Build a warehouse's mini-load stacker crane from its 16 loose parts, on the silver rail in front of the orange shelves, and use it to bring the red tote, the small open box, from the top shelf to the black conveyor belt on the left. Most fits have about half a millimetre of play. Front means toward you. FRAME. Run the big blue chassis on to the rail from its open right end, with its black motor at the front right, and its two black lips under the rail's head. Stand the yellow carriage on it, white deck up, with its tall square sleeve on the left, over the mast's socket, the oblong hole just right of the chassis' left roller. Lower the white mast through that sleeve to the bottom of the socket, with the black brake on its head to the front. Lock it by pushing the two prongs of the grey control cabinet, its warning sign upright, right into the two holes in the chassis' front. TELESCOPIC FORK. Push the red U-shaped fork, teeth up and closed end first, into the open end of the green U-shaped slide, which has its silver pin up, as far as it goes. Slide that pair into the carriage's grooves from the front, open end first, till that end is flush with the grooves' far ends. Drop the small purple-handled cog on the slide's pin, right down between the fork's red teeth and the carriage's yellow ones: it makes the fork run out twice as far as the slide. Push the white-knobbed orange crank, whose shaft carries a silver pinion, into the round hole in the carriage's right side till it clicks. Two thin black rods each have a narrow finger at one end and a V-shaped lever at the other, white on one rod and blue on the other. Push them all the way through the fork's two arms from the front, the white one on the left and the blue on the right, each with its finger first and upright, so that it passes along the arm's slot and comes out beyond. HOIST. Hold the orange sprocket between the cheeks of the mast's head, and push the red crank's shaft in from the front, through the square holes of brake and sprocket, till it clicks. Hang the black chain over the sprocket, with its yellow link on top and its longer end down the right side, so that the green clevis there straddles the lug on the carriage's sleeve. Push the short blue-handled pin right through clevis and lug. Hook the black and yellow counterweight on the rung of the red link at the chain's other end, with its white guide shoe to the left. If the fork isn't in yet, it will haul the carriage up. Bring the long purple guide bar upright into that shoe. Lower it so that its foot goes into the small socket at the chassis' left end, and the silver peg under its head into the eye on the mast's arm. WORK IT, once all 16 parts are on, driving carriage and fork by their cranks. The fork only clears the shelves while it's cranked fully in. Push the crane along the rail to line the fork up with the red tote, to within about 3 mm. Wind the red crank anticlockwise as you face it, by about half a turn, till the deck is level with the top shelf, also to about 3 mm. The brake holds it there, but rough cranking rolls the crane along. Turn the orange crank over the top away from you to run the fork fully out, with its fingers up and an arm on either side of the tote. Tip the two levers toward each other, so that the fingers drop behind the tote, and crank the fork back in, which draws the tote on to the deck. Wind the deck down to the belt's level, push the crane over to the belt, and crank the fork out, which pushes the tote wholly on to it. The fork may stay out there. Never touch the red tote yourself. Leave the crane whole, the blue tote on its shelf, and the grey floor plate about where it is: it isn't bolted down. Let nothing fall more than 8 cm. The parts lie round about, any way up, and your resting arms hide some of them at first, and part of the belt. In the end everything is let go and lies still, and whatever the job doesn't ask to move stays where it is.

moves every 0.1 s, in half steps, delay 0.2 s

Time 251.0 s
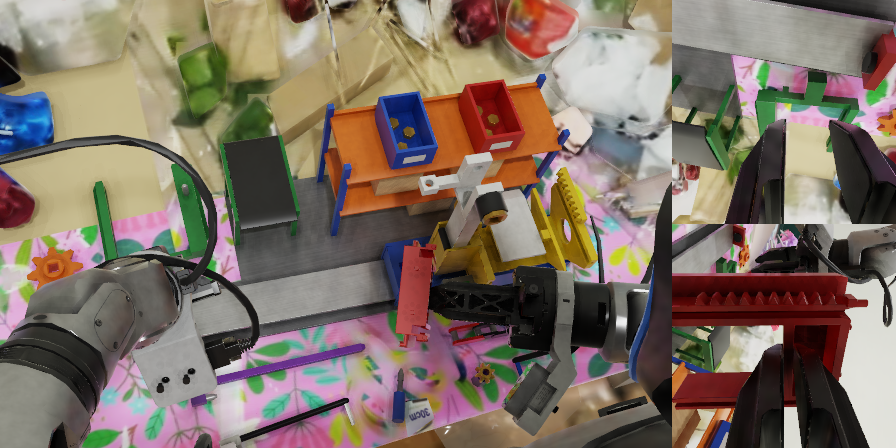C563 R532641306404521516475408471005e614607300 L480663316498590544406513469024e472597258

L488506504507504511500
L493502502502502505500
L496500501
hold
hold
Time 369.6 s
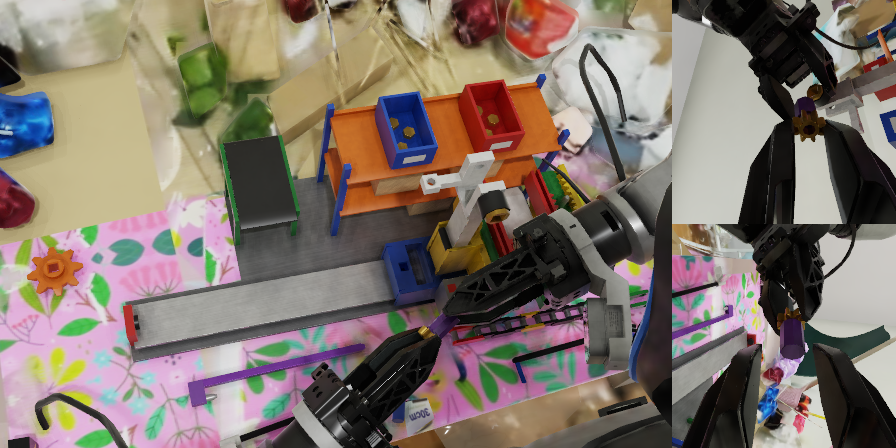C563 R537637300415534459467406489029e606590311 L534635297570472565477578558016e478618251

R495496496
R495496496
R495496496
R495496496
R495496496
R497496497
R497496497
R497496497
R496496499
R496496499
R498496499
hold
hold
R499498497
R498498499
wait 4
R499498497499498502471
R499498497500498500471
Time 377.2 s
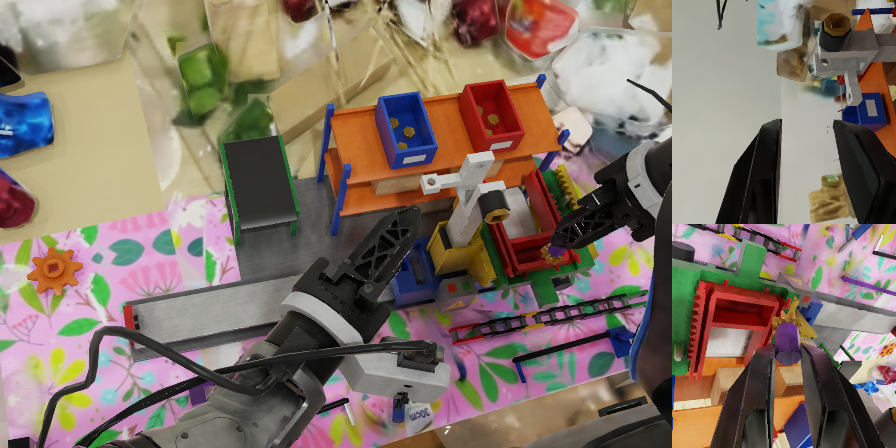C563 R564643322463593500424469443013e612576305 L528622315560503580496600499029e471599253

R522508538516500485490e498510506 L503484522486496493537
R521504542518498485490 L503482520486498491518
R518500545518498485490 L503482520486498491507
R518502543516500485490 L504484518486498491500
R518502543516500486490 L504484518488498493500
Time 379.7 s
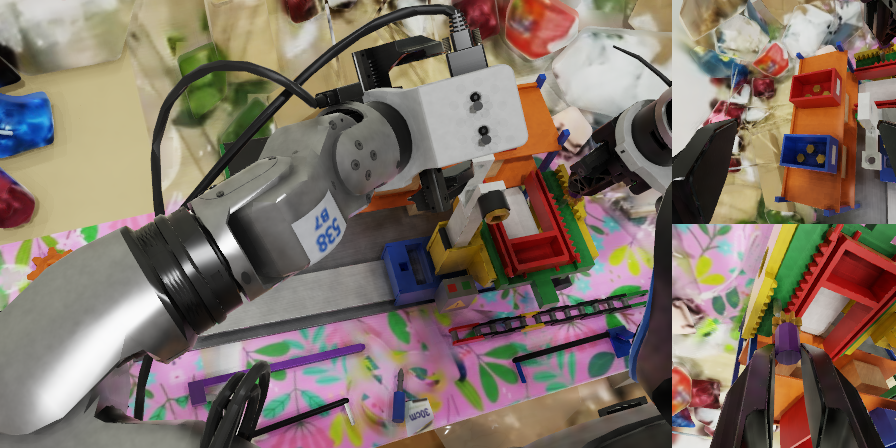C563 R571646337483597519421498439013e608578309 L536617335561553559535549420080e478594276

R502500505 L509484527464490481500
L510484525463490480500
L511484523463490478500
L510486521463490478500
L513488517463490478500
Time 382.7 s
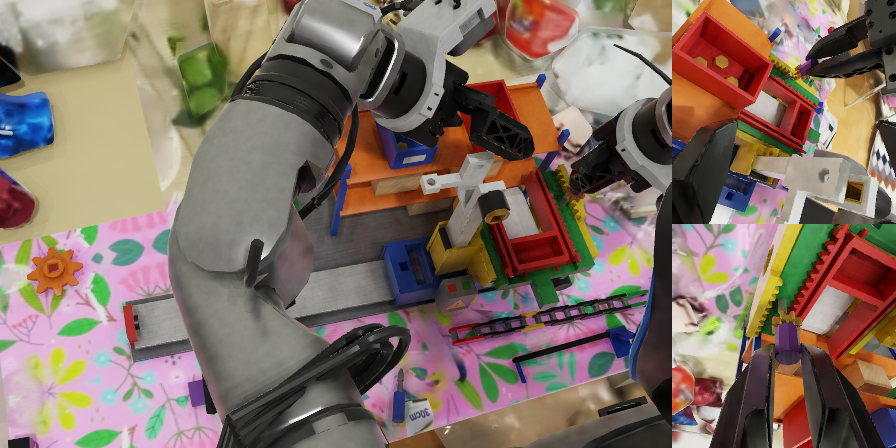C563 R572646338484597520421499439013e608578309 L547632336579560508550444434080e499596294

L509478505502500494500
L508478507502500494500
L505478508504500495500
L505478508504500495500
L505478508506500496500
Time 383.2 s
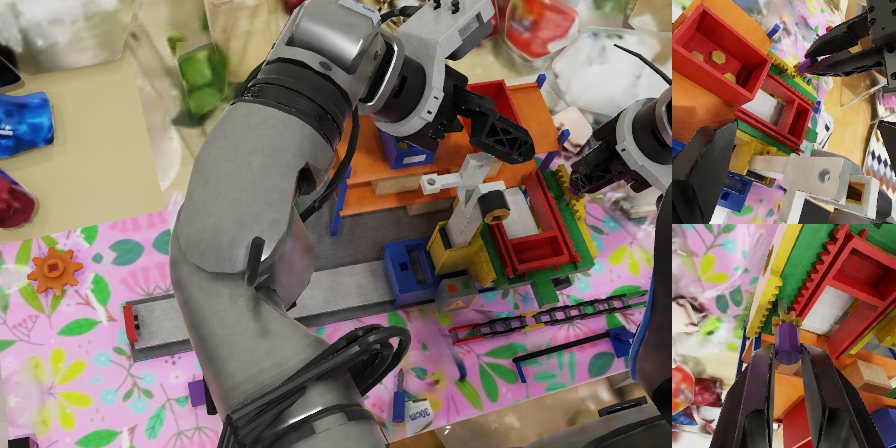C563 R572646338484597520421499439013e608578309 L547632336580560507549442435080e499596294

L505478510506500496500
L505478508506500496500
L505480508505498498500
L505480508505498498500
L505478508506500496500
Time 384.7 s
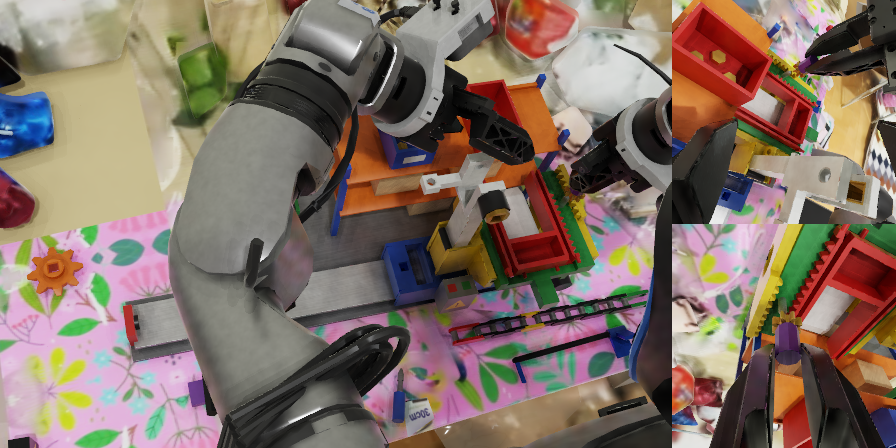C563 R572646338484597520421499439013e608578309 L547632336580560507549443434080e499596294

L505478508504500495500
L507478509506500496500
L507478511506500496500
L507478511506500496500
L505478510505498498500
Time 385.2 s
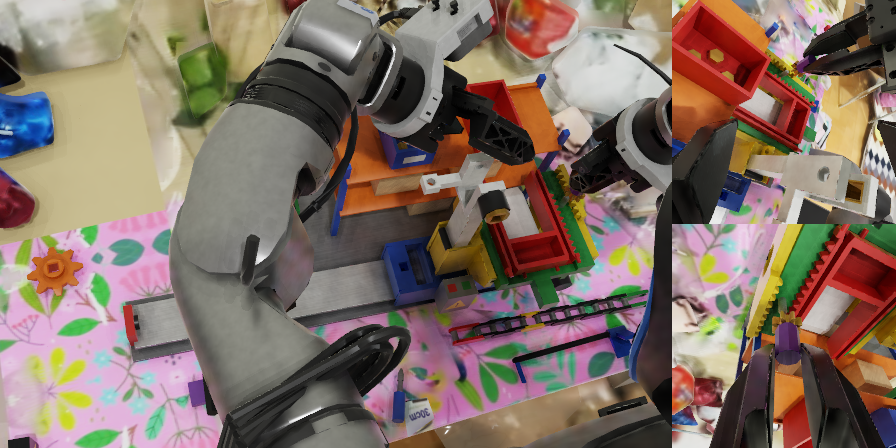C563 R572646338484597520421499439013e608578309 L547632336580559507549442435080e499596294

L505478508505498498500
L505478508505500498500
L508474507506500494500
L507474509506500494500
L507476509506500496500
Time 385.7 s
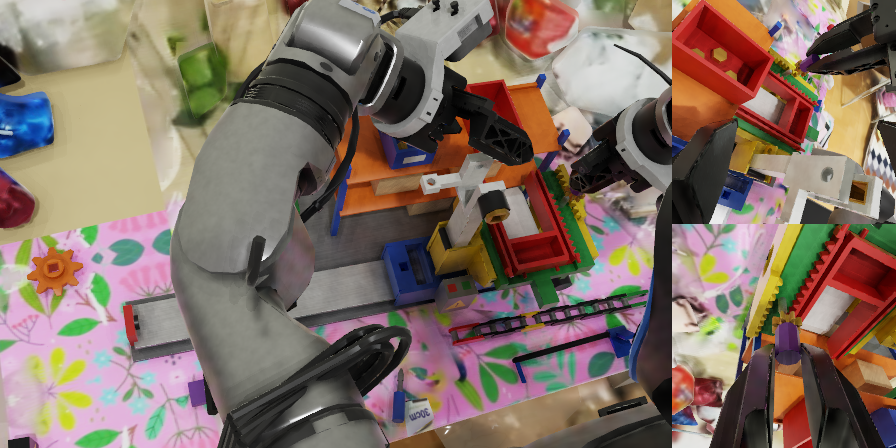C563 R572646338484597520421499439013e608578309 L547632336579560507549442435080e499596294

L507476509504500495500
L507478509504500495500
L505478508506500496500
L505478508506498496500
L505478508506500496500
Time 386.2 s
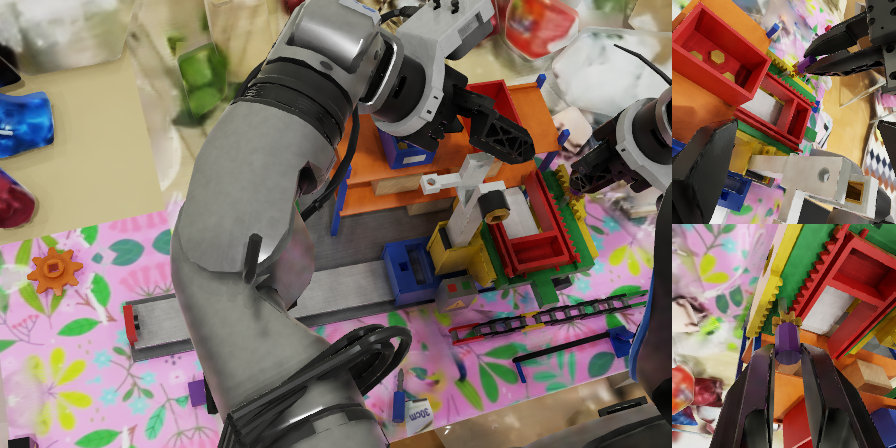C563 R572646338484597520421499439013e608578309 L547632336580560507549442435080e499596294

L507478509504500495500
L508478507504500495500
L505480508506498496500
L505478508506498496500
L508478507504500495500
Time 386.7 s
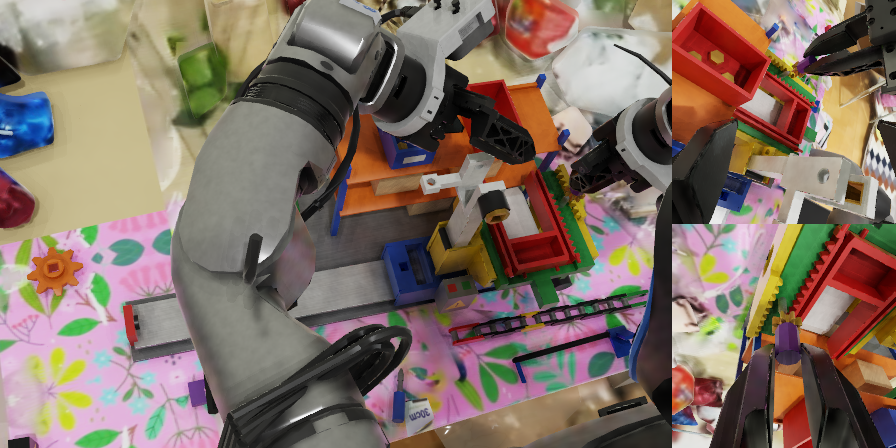C563 R572646338484597520421499439013e608578309 L547632336579561507550443434080e499596294

L508478507503500492500
L506478506504500495500
L505478508506500496500
L505478508506500496500
L505480508504498495500
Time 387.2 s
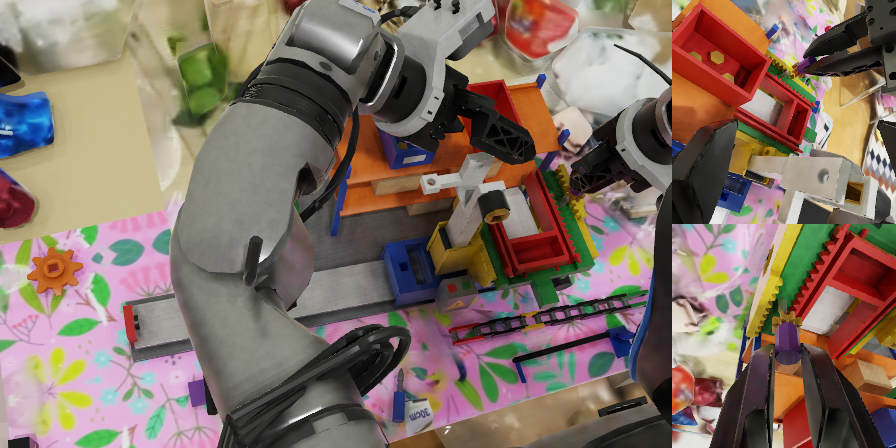C563 R572646338484597520421499439013e608578309 L547632336580560507549443434080e499596294

L505480508504498495500
R499502502 L505478508504500495500
R499504504 L505478508504500495500
R500504506 L505478508504500495500
R500504506501500503490 L505480508505500498500
R501506503 L507480509506500496500
R502508501 L507478509506500496500
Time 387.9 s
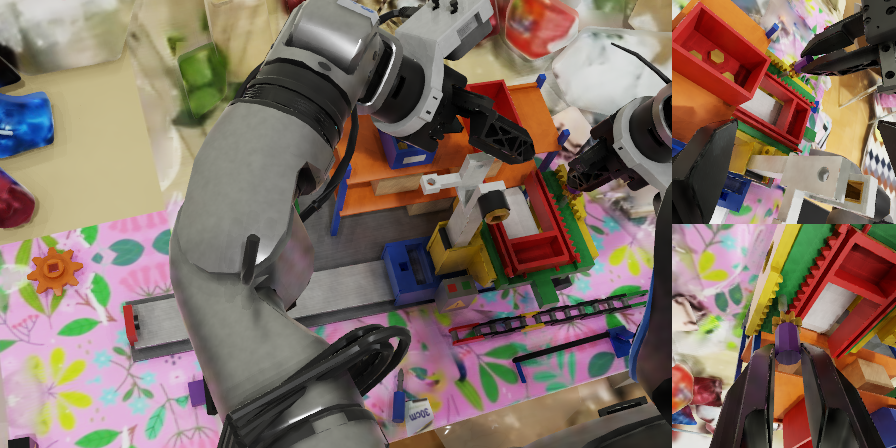C563 R571647339484597520421499439013e608578309 L547632336580560507549442435080e499596294

R502508501 L507478509506500496500
R502508501 L505480508505500498500
R501506498 L505478508505500498500
L505478508505500498500
L507478509506500496500
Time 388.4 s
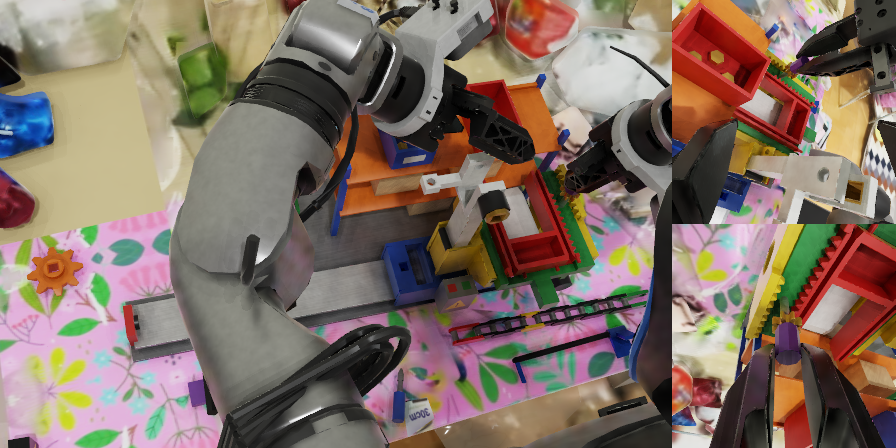C563 R571648339483596521421499439013e608579309 L547632336580559507549442435080e499596294

L505480508506500496500
L505480508506500496500
L505480508506500496500
L506480506
L506480506
L506482506
L504484508
L504484506
L504484506
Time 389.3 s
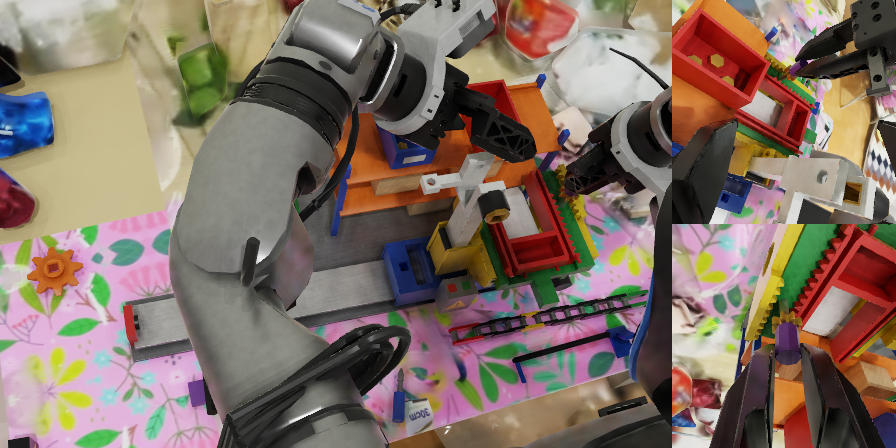C563 R571648339483596520421499439013e608579309 L547632336580559507548443434080e499596294

L504484506
L504484506
L504484506
L504484508
L504484508
L504486506
L504488506
L505488504
L503488503
L502488505
L503488503
L503490503
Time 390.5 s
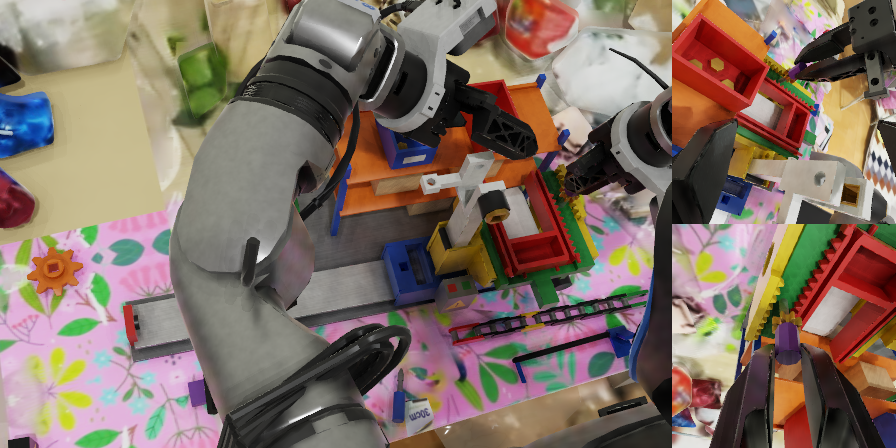C563 R571648339483596520421499439013e608579309 L547631336580559508548443434080e499596294

L503490503
R502502501 L503490503
R502504501 L503490503
R500504500 L503490503
R499504502 L503488503
R497504501 L503490503
R497506501 L503490503
R497506501498502499490 L503490503
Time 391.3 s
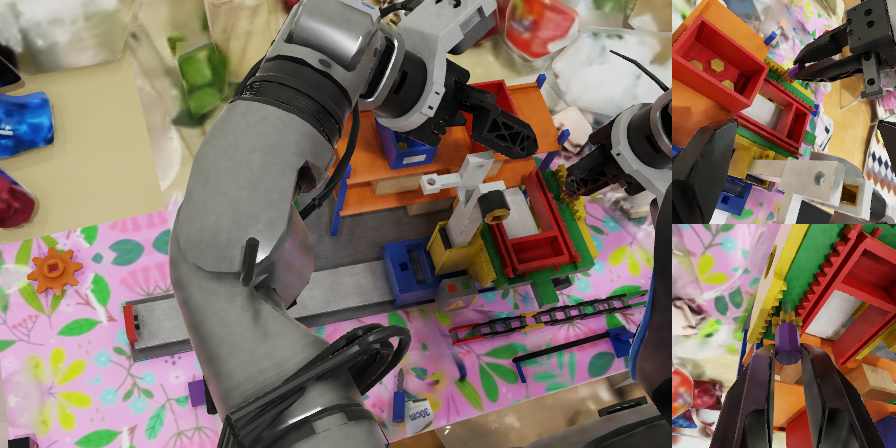C563 R572649339483596520421499439013e608579309 L548631337580559508548443434080e499596294

R499506502 L503492503
R500506500 L503492503
R500506500 L503492503
R500506500 L503492503
R500506500 L503492503
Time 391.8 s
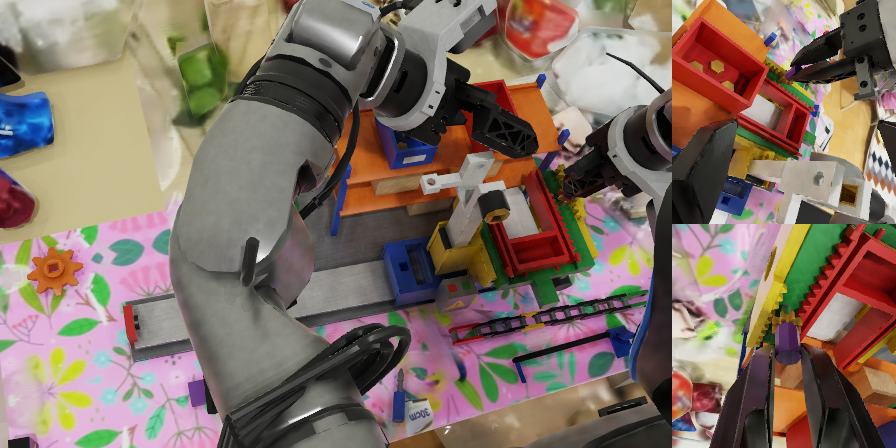C563 R572650339483597520421499439013e607580310 L548631337580559508548443434080e499596294

R498504499 L503492503
L503492503
L503492503
L503492503
L502494501
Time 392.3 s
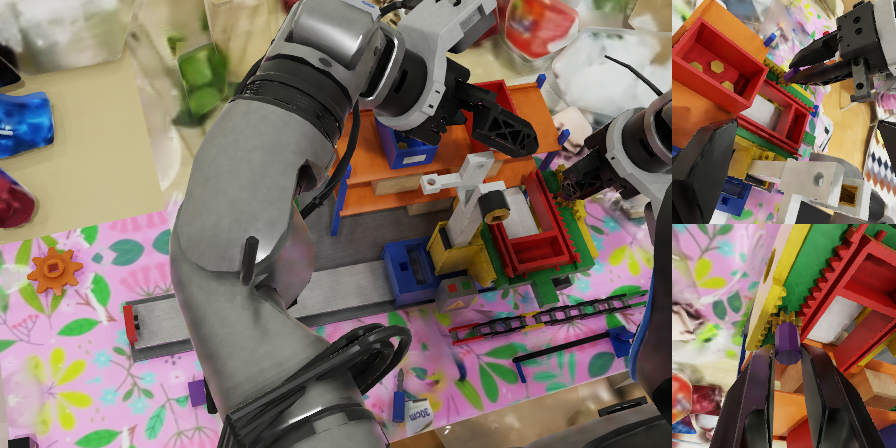C563 R572651339483597520420499439013e607580310 L548630337581559508548443433080e499596294

hold
hold
hold
hold
R501500498
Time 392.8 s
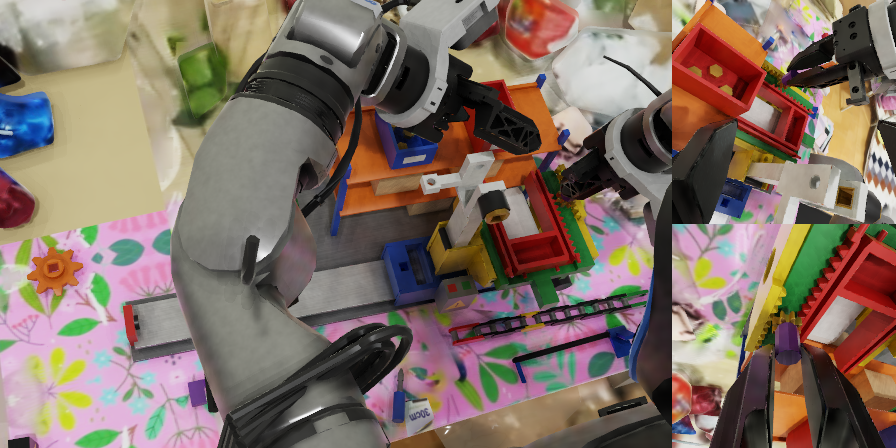C563 R572651339483597520421499439013e607580310 L548630337581558509548443433080e499595294

R501500496
R502500494
R503500492
R503500492
R503500491
R503500492
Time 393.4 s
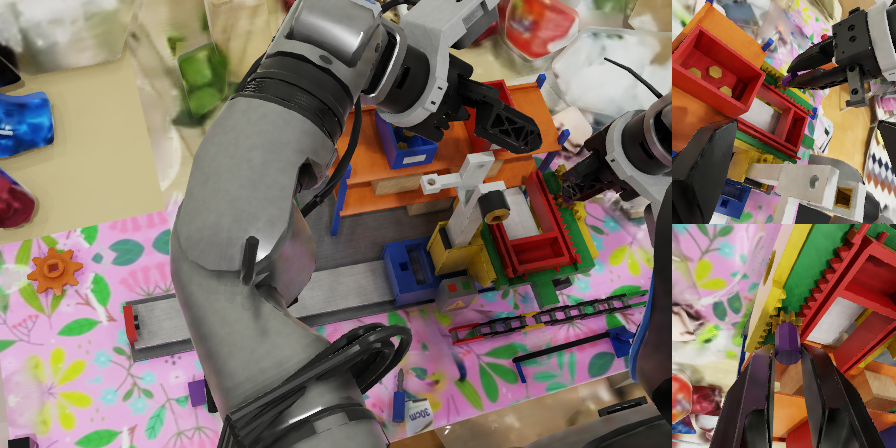C563 R572651339484597520421499439013e608580310 L548629337581558509548443433080e499595294

R502500494
hold
hold
hold
hold
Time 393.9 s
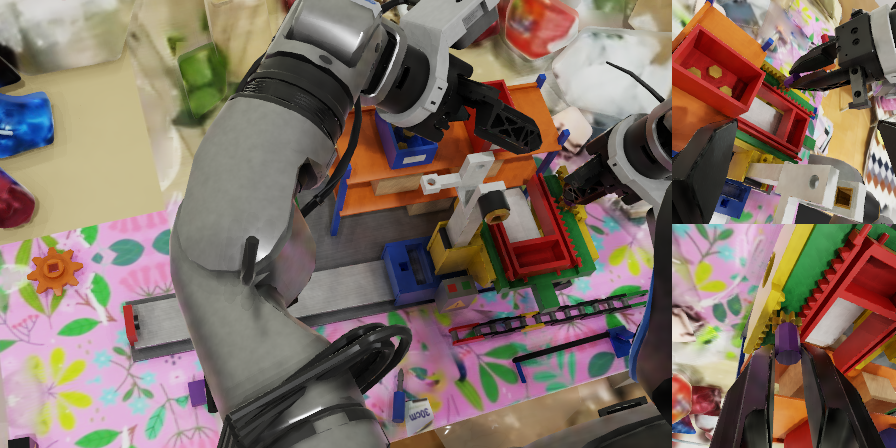C563 R572651338484596521421500439013e608580309 L548629337581558509548443433080e499595294

hold
hold
R501500498
R501500496
R502500494
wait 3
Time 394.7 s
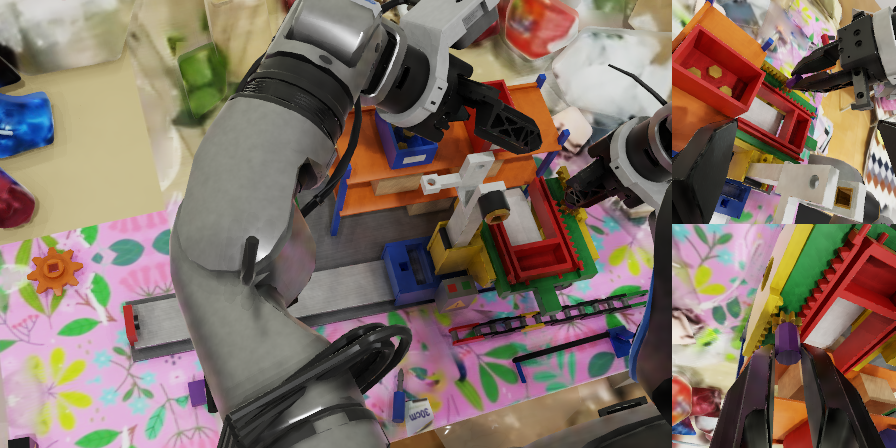C563 R572651337484597520421499439013e608580309 L548629337581558509548443433080e499595294

hold
R499502502
R499502504
R499504502
R499506502
R499508502
R499508502
R499508502
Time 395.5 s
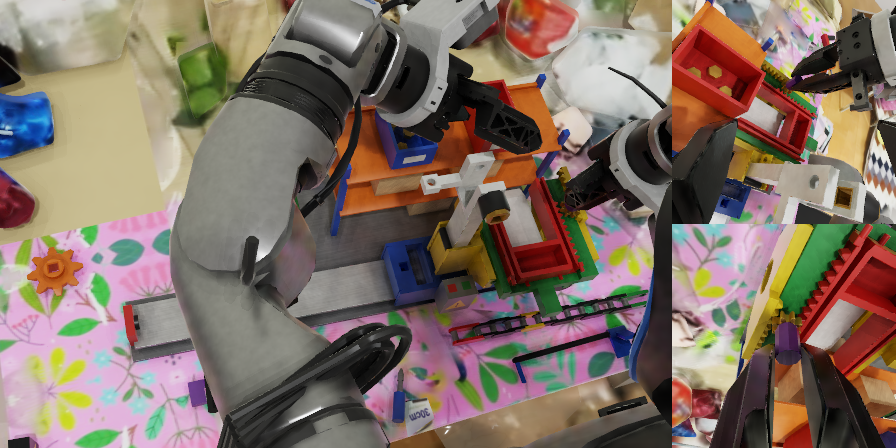C563 R572652337483597520420499440013e609581309 L548629337581558509548443433080e499595294

R499508502
R499508502
R499508502
R499506504
R499504504
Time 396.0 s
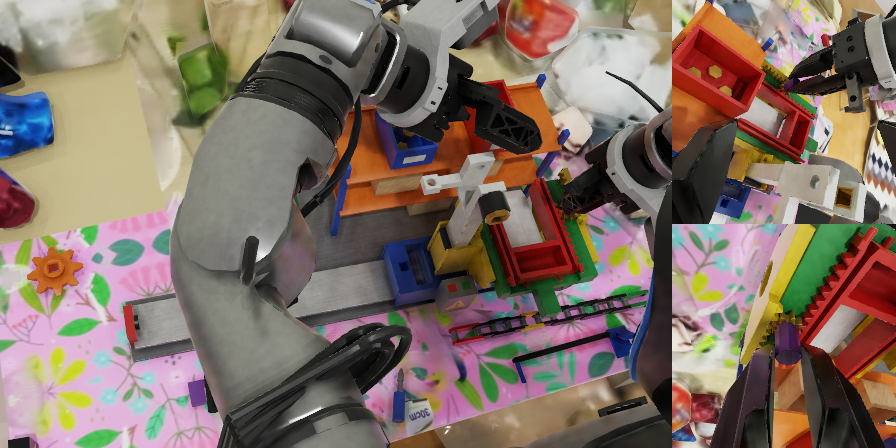C563 R572653337483597520420498440013e608581309 L548629337581558509548443433080e499595294

hold
hold
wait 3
R500502500503498499519
R500502500503498499519
R498502499501498498514
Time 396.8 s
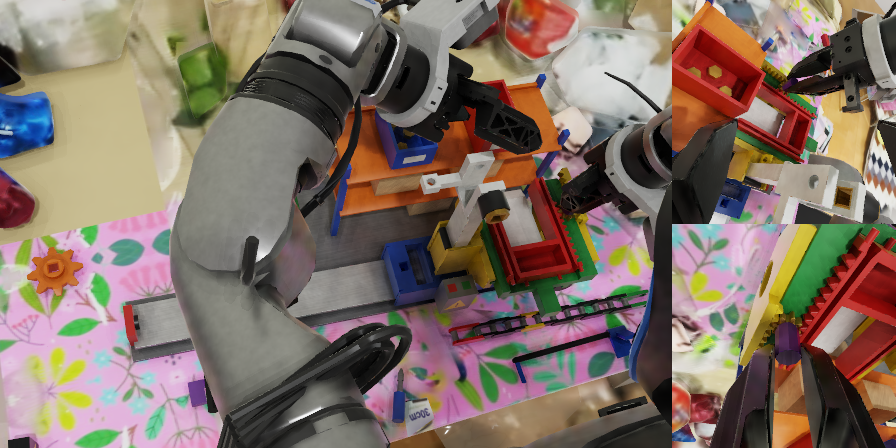C563 R572654337483597520420498440017e608582309 L548629337581558509548443433080e499595294

hold
hold
R499498504
R499498504
R499498504
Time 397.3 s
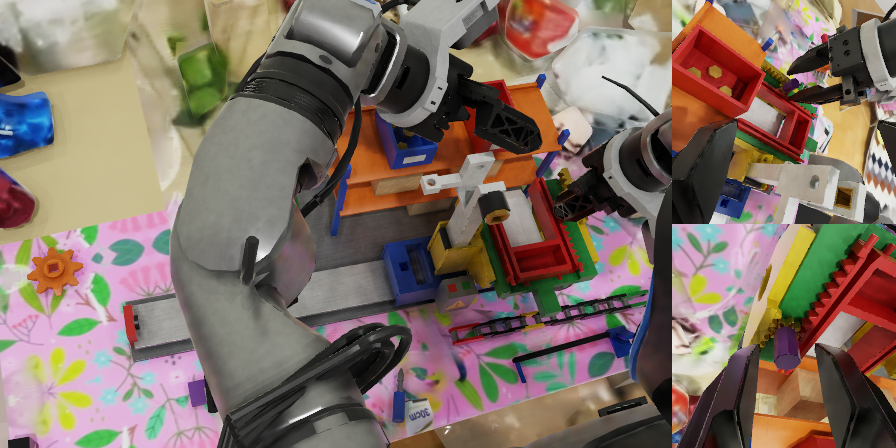C563 R572654336484597519420499439031e608581309 L548629337581558509548443433080e499595294

R499496504
R499496504
R499496504
R499498504
R499498504
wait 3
R500486500
R503474497
R506458489
R506448483
R513466481494512504500
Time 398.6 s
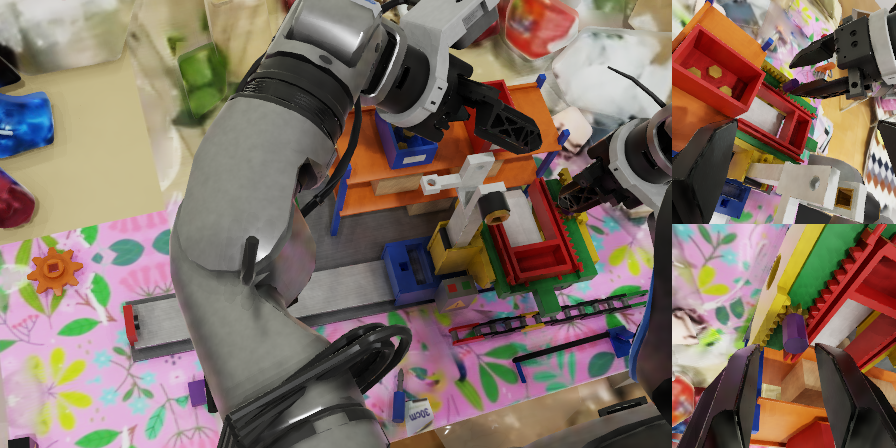C563 R574650337485597521421501439031e609580308 L548629337581558509548443433080e499595294

R521492482490524503500
R516506485492524504500
R517508487492528504500
R524512487490532503500
R521510489490528503500
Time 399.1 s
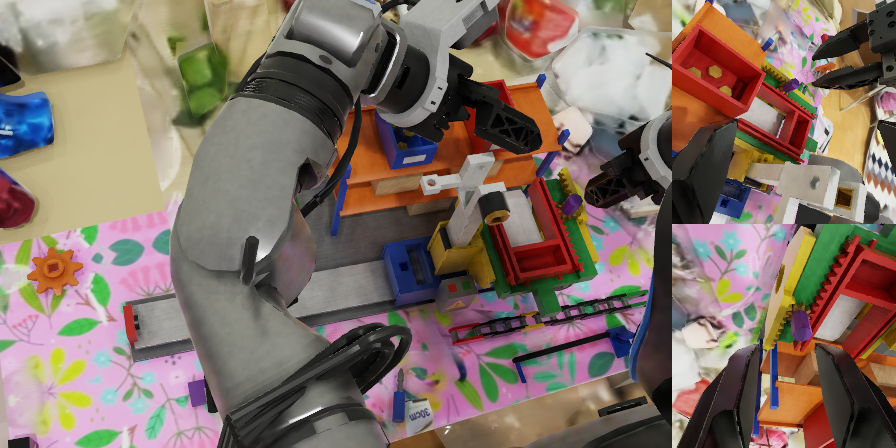C563 R578646335486597520413498451031e613577305 L548629337581558509548443433080e499595294

R521510489490528503500
R528510489492532504500
R523510489492528504500
R521510489492530504500
R522512487490532503500
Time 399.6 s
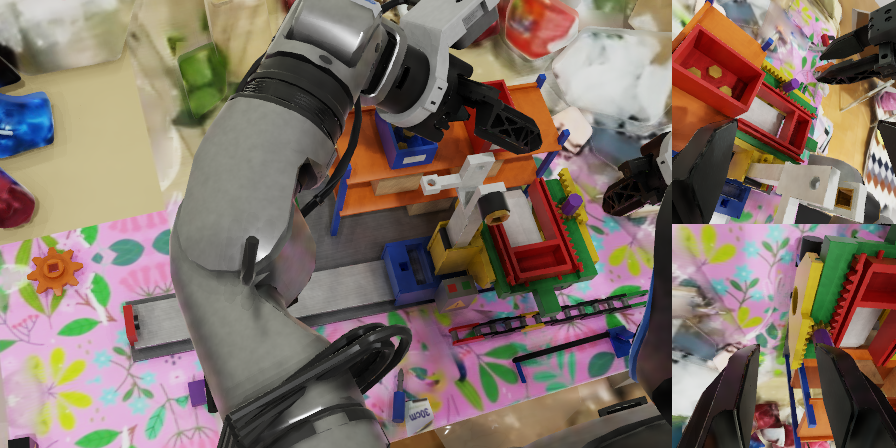C563 R583648333489598518404495471031e615577303 L548629337581558509548443433080e499595294

R521510489490528503500
R522510487490528503500
R528510489490534503500
R525510490493530502500
R523510489490530503500
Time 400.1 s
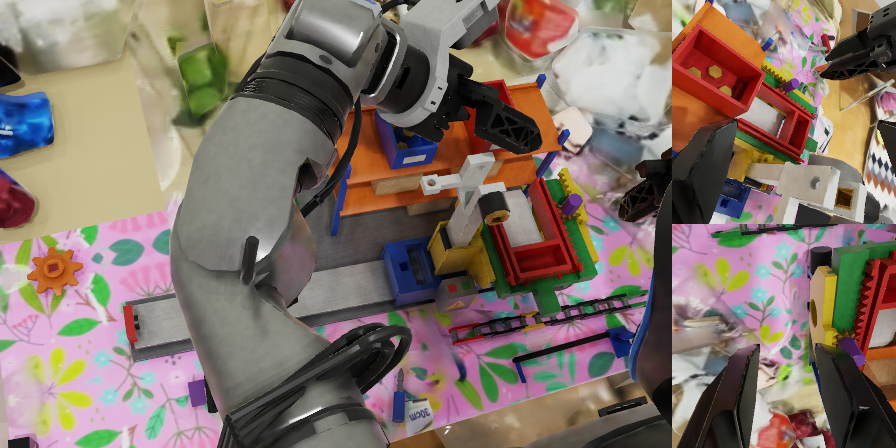C563 R588650331491598515401492492031e617578300 L548629337581558509548443433080e499595294

R528512489490534503500
R525510490491530501500
R525510490493530502500
R528512487490534503500
R526510488491530501500
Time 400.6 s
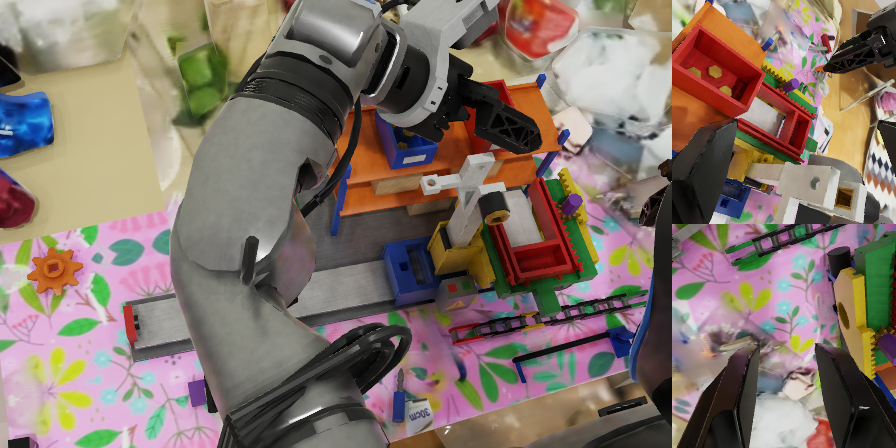C563 R593652330492599512401491512031e618578298 L548629337581558509548443433080e499595294

R526510488491530501500
R530512488490534503500
R528510489493530502500
R526510488491532501500
R528512489490534503500
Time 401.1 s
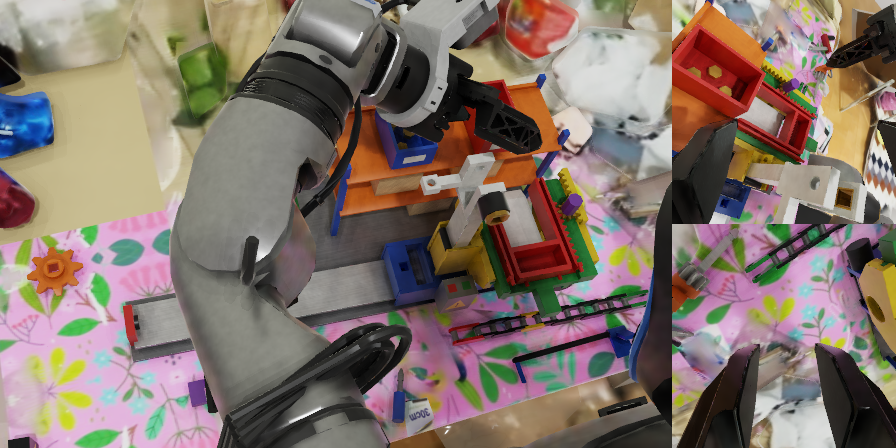C563 R599654328493599508407491535031e620578297 L548629337581558509548443433080e499595294

R526512488490530503500
R528510489493532502500
R530510488490534503500
R528510489491530501500
R526510488493530502500
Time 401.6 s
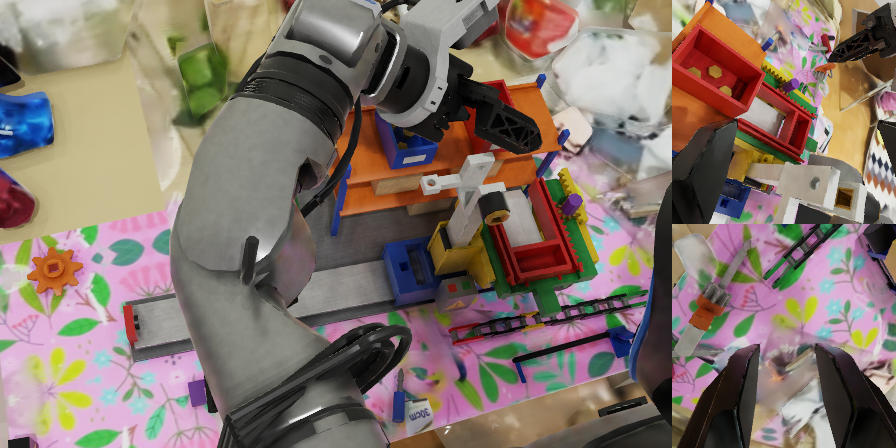C563 R604656326493600504416492554031e620578296 L548629337581558509548443433080e499595294

R526510486493532502500
R528510487491530501500
R525510490493530502500
R526510488493528502500
R524510487493526502500
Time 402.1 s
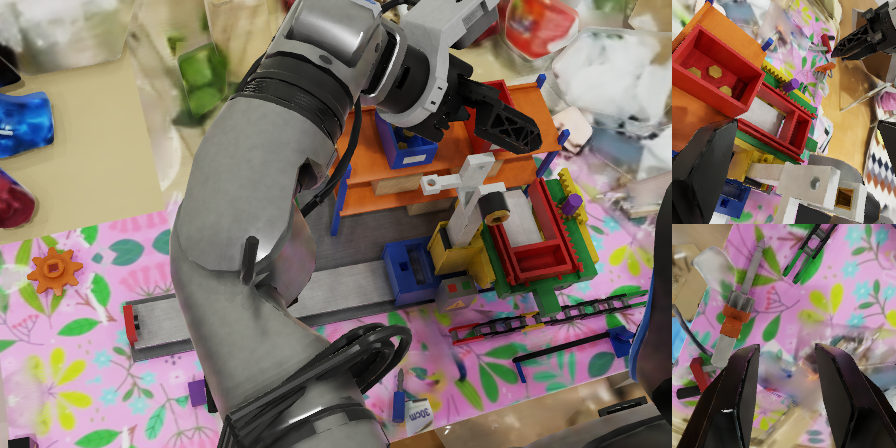C563 R608657325493600501429494570031e621578295 L548629337581558509548443433080e499595294

R522508491493524502500
R521508490493522502500
R517508489493520502500
R516508486493518502500e507508492
R515506488493516502500e507508492
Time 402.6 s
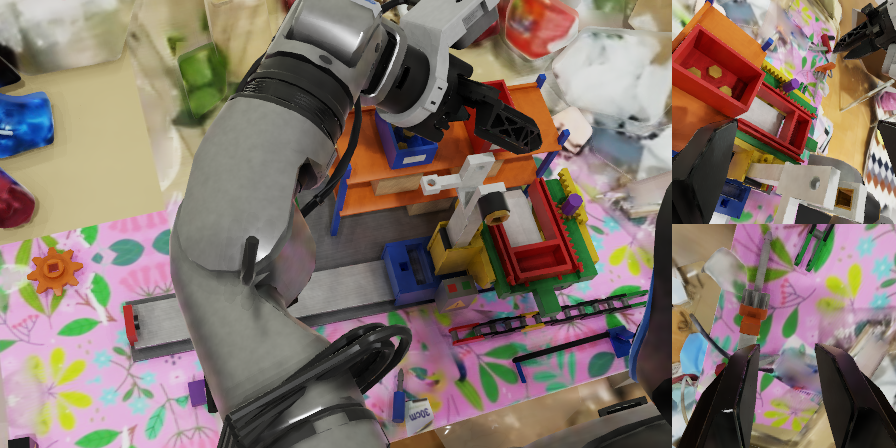C563 R612659323492600499441496580031e621579295 L548629337581558509548443433080e499595294

R511500500497514501500
R507496509501514503500
R509500499499512502500
R511502493497512501500
R512504491496514501500
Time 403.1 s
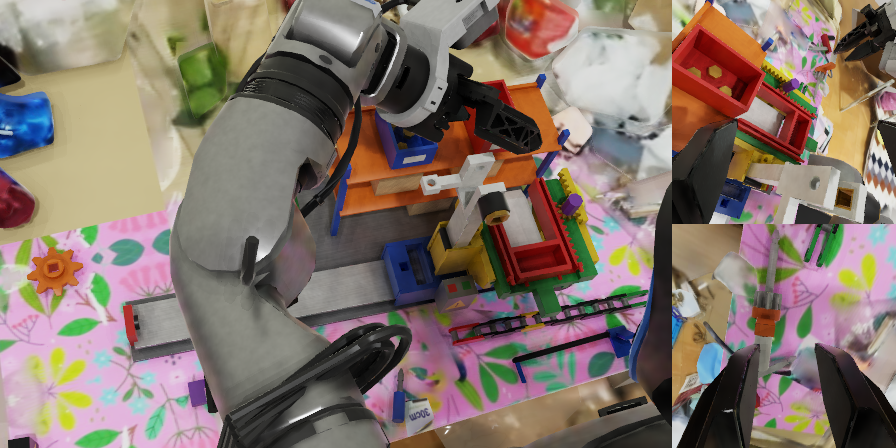C563 R614660322491600497448498586031e622580294 L548629337581558509548443433080e499595294

R516504491496516501500
R518504492496516501500
R517506489494516500500
R515506488494514500500
R515506488494514500500
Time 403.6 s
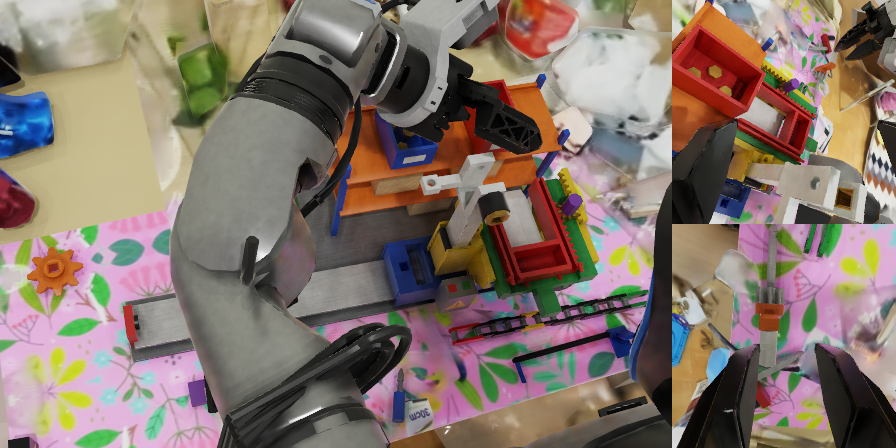C563 R616660322489599497456498590031e622581294 L548629337581558509548443433080e499595294

R515506488496512499500
R510504489496508499500
R508504490496504499500
R505502491
R505502491
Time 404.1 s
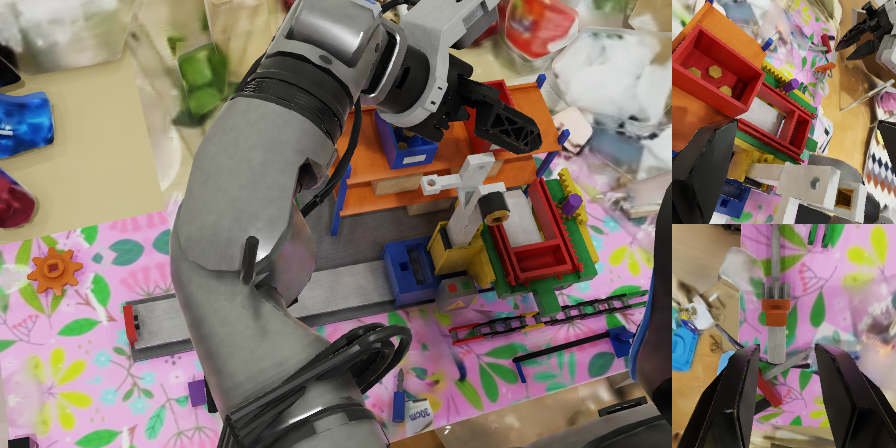C563 R617661321489599496460500592031e622581294 L548629337581558509548443433080e499595294

R505502491
R505502491
R505502493
R505502493
R505502493
R507502492
R506502494
R506502494
R505502493
R505502493
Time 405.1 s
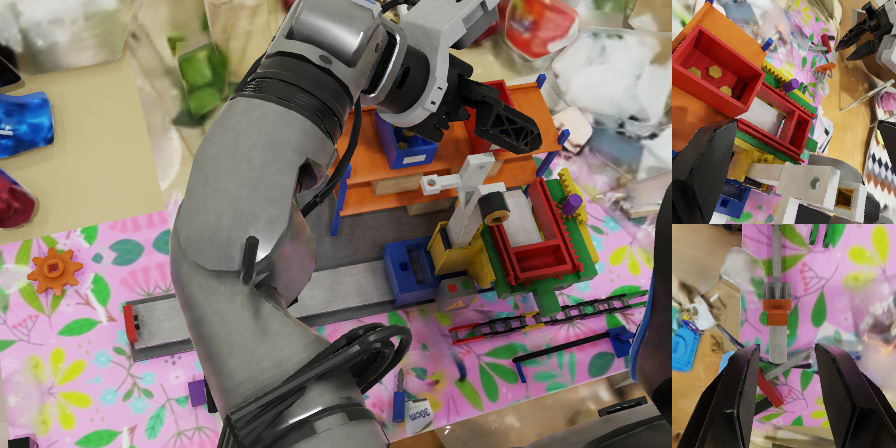C563 R617661321489599496461500592031e622581294 L548629337581558509548443433080e499595294

R505502493
R505502493
R505502493
R505502493
R502502494
R501500496
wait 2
R499510496
R499516496
R499522497
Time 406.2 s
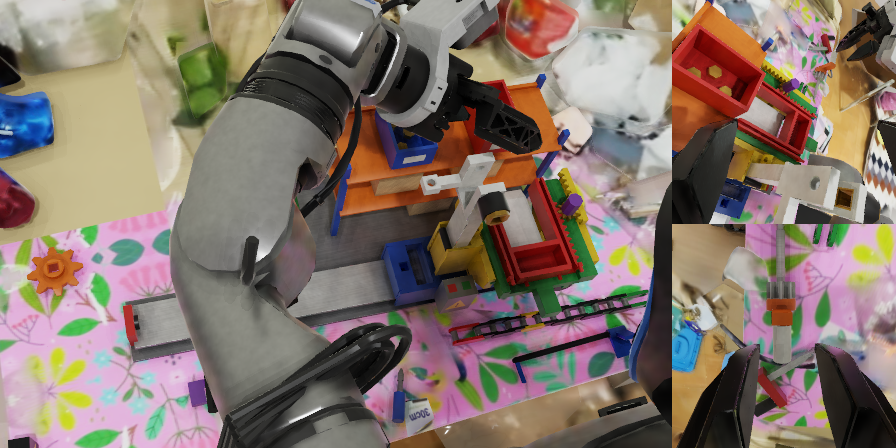C563 R618661320490599494461501592031e622581294 L548629337581558509548443433080e499595294

R500520500501500498500
R500518500
R502516501
R503514499
R504514499
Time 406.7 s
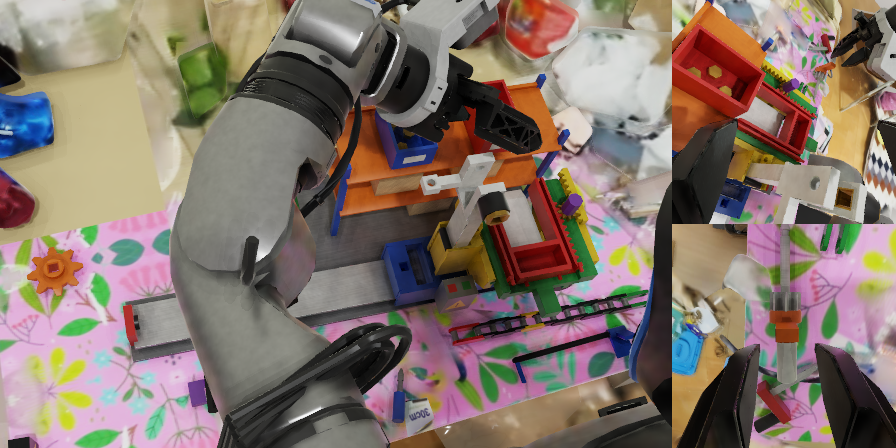C563 R617666319489599494461502592031e621584296 L548629337581558509548443433080e499595294

R502512501
R504508501
R504508501
R504510499
R503512499
